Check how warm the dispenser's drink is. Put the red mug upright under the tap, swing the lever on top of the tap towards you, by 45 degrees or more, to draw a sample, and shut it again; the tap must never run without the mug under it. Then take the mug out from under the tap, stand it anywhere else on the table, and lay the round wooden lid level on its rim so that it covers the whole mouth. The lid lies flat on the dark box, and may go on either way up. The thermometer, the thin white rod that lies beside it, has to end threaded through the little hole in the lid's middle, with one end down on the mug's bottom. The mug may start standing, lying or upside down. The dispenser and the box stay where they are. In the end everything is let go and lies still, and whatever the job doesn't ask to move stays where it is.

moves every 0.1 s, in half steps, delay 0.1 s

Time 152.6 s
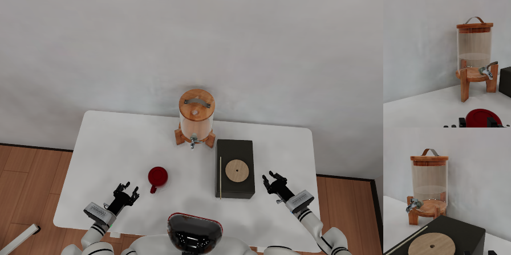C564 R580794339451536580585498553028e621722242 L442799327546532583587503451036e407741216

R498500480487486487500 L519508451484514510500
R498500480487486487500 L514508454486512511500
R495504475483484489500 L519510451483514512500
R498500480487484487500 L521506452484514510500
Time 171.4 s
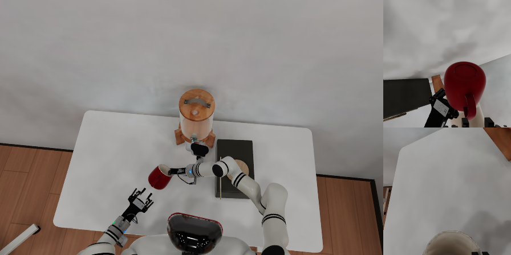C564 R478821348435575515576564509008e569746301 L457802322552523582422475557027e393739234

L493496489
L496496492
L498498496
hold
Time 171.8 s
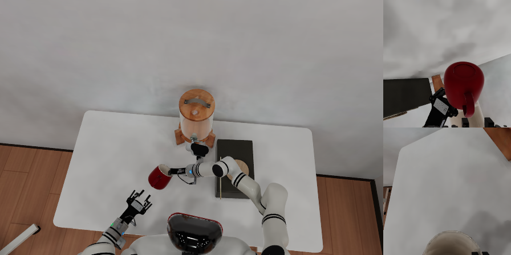C564 R478821348435575515576564509008e569746301 L456802321552523582422475557027e392737233

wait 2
R520500511513496487493 L500498500524510537500
R539500522525494476493 L500500500548520578500
R544494531531492474493 L502500501554524585500
R546492532533492475493 L504502498554524585500
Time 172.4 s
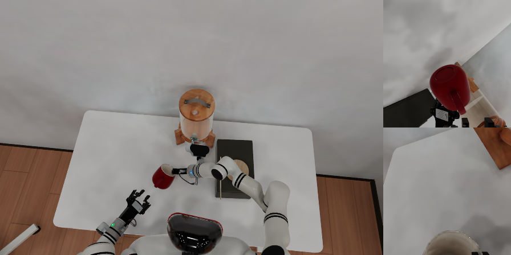C564 R483822351443579522582554516008e572744302 L456802321552523582445436553027e394738230

R547494531533490475493 L501502498556524587500
R549496529533490472493 L500504497554522585500
R549498529531494471493 L500502500554522585500
R547496528530492473493 L500502500554522585500
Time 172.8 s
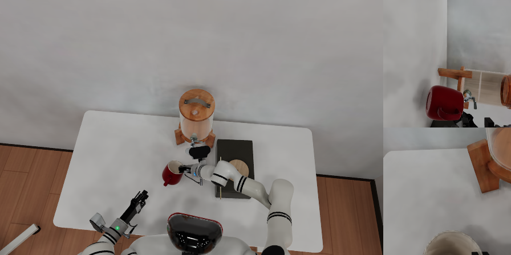C564 R493821357457582538589533531008e575742303 L456801321553523582509403521027e399740224

R548496526530492473493 L500502500556524587500
R550498528531494474493 L500502500555524588500
R549498529531494474493 L500502500556524587500
R547498525529494474493 L502500501554522585500
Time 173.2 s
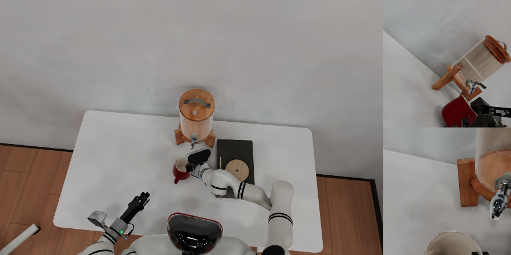C564 R503820362470579554591508540008e576743302 L455801321553523582568432475027e405743219

R540496533526494477493 L502502501554522585500
R536498542521496481493 L502500501556524587500
R524502543512498489493 L519500477527520553500
R511502537505500497493 L539502452496514517500
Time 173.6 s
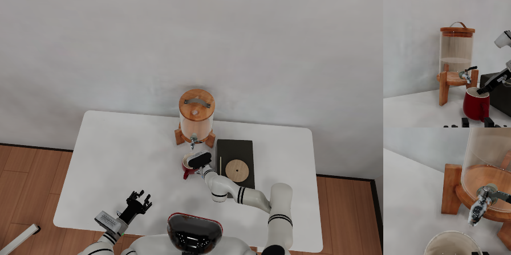C564 R510820369479573565590488543008e576745300 L456801320553524581584496446027e411744215

R501498527 L534502455491510508500
R504498527 L529504454490510510500
R503500531 L537504448487512513500
R506500528 L531502456490510510500
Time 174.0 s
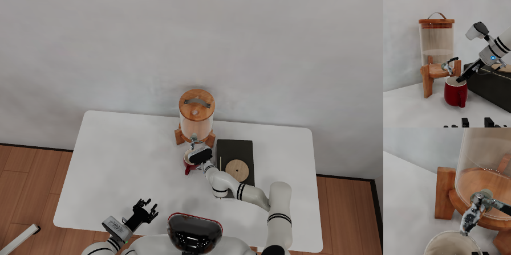C564 R511821374479572566589487543008e575744301 L465802310558533575579500439027e409738211

R503502518 L530504457490510510500
R501504511 L532504454488512511500
R501504511 L530502457491510511500
R501500508 L513502477495506506500
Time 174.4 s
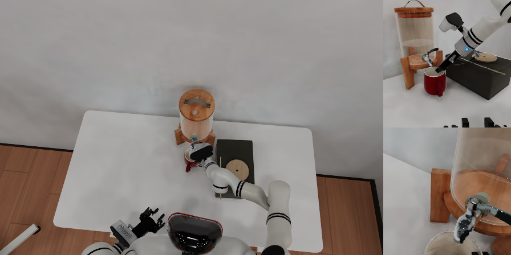C564 R512822377479572566590487543008e574743302 L472802301561543567574500433027e406732209

R501500506 L512502482496504505500
R501500506 L515502479496506505500
R501500506 L518500478496506505500
R502500507 L511502483496504505500
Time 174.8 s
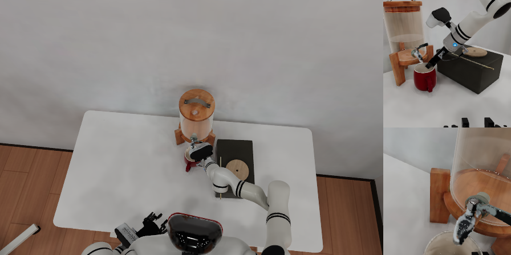C564 R512822378479572566590488543008e574744302 L475802296562547563571500430027e404729209

R502502507 L510500488497504503500
R502502507 L508500491
R502502504 L508500491497502503500
R503502503 L509500489496502505500
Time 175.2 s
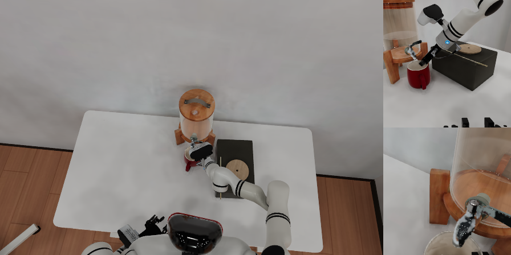C564 R512822379478572566590488543008e574744302 L478803293562550561570500428027e403728209

R503502503 L509500489
R503502503 L504500495
R503502503 Le493500505
R503502503
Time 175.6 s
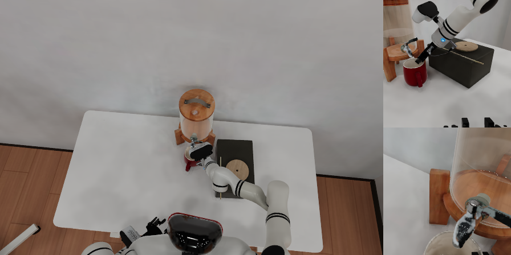C564 R512822379479572566590487543008e573744302 L479803291562551559569500428027e403727209

hold
hold
hold
hold
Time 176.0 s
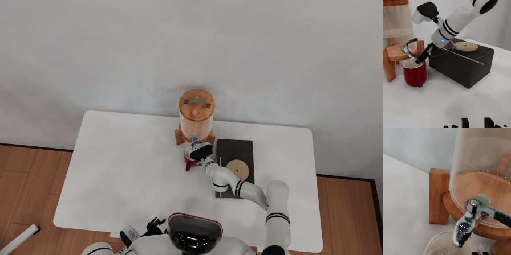C564 R512823379479572566589487543008e573744302 L479803291562551559569500428027e402727210

hold
hold
hold
R502500501501500498517
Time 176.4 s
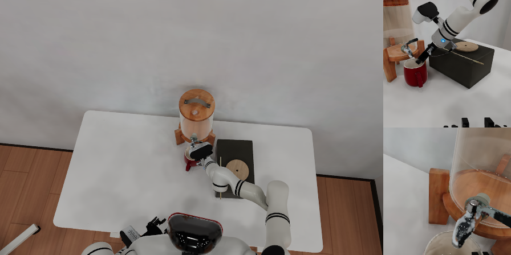C564 R512823379479572566589487543008e573744302 L479803292562551559569500428027e402727210

R500500500501500498517
R498500499500500500513
hold
hold
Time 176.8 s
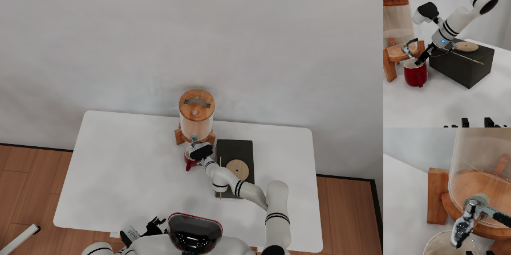C564 R512823379480572567589486542023e574744302 L479803292562551560569500428027e402727210

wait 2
R506464479502498504500
R516430461504496508500
R525424482507490513500
R529432506509486518500
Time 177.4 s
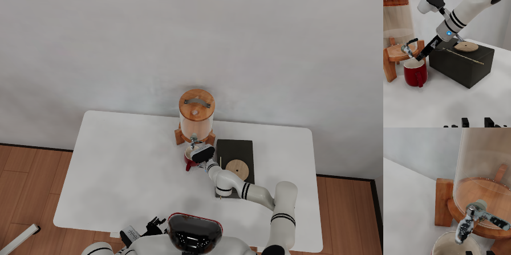C564 R512814374473569567588490546023e581741301 L479803292562551560569500428027e402727210

R524448512507478516500
R516462508506472512500
R516470508504470511500
R517472511505468509500
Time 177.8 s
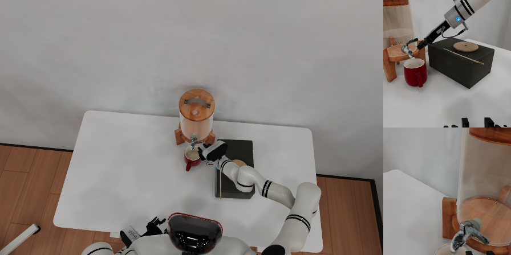C564 R514804374453562563579497562023e595732299 L479803292562551559569500428027e402727210

R516470513505466509500
R510468513507466508500
R507462516507466508500
R501462511507464508500
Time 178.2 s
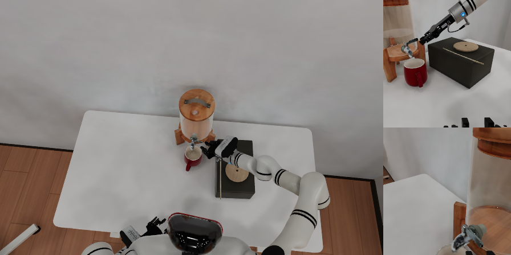C564 R516800375435558550561501579023e597719303 L479803292562551559569500428027e402727210

R501474511506480505500
R496490505503494500500
R497500497
Re505506497
